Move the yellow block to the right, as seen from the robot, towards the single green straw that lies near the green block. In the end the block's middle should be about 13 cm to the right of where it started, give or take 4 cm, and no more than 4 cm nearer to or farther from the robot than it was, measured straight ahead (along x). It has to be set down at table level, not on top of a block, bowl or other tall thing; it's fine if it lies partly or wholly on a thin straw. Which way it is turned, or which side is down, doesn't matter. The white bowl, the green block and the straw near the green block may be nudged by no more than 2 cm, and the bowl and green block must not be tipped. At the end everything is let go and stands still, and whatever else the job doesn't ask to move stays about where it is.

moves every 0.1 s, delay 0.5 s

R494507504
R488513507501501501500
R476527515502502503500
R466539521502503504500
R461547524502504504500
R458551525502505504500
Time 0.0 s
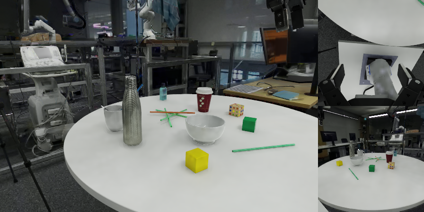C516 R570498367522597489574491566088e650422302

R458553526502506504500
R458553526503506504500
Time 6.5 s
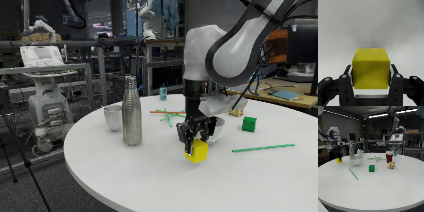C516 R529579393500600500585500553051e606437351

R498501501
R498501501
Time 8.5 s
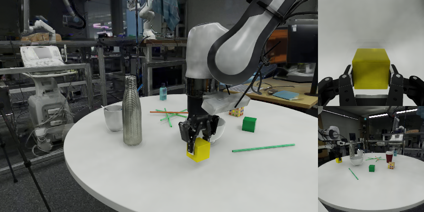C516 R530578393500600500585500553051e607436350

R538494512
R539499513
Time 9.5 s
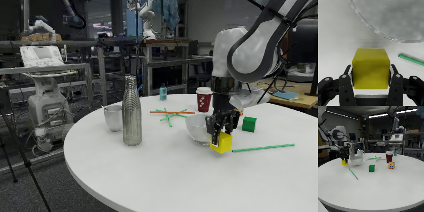C516 R553581409500600499585500553051e615434354

R508512500
R506511500
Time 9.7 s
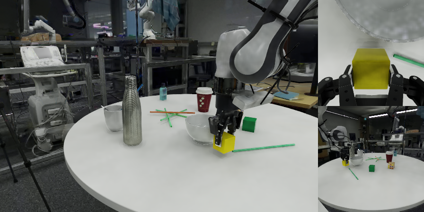C516 R555581409500600499585500553051e615434354

R505510500
R505511500
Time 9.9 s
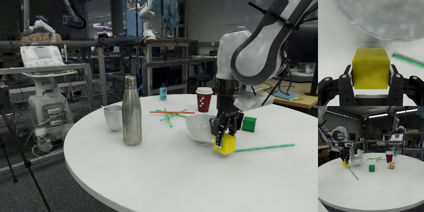C516 R555583409500600499585500553051e615434355

R505508501
R505506501
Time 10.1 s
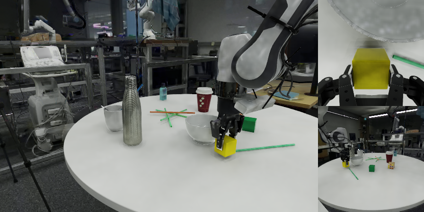C516 R556585409500600499585501553051e614435356

R504504501
R504503501
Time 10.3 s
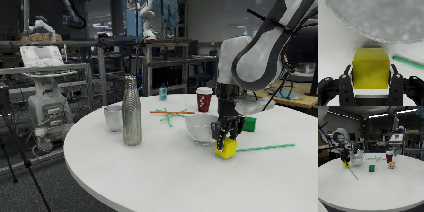C516 R556586409500600499585501552051e614436357

R504503501
R504503501
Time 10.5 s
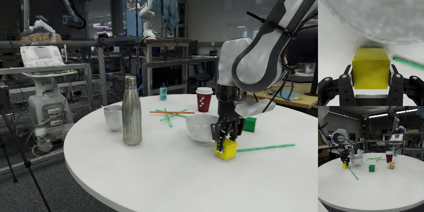C516 R556587409499600499585501552051e614436357

R504503500
R503503499
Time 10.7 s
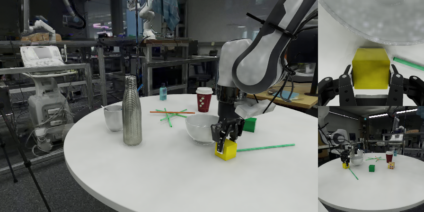C516 R556588409499600499585501552051e614437358

R503503498
R503503498
R503503498500500500517
R503503498500501500517
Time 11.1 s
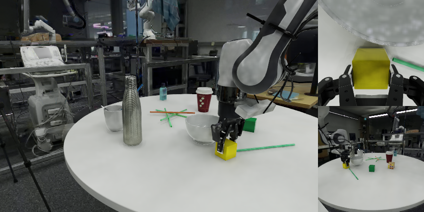C516 R557588410500600500585501553051e613437358

R503502498500501500537
R502501498500501500531
